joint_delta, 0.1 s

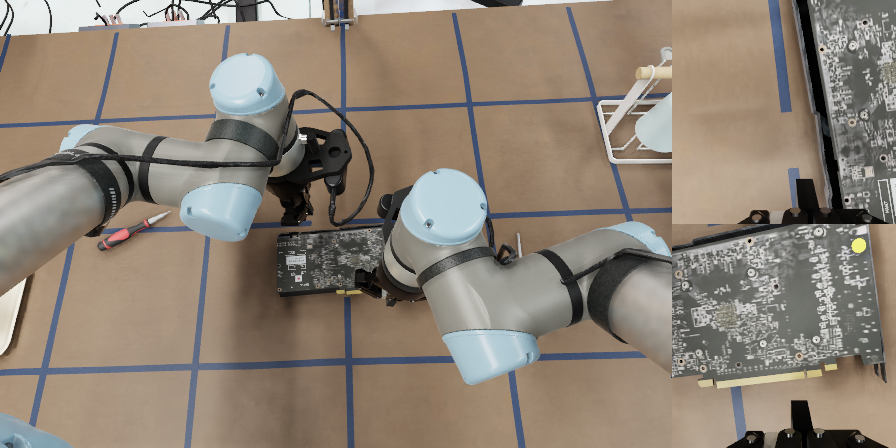R joints 108 -80 124 -137 -84 24, 396 -71 66, 1 12 -99, -10 -99 -12, 1. L joints -105 -117 -101 -52 84 81, 549 58 66, -1 -13 -99, -99 10 -1, 1. Camera 180 -19 810, 42 3 -91, -2 -100 -5

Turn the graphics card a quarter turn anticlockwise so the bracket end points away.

R498541519442500489499 L503473481543499493499
